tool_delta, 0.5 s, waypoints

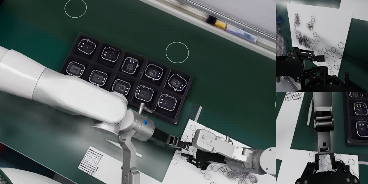R 142 884 91, -67 71 20, 29 0 96, 26. L 111 870 99, 67 71 -21, -68 71 21, 0. Camera 953, 0 96 28, 100 0 0

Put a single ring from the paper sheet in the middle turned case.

R487513497507473444499 L450577405483500502499
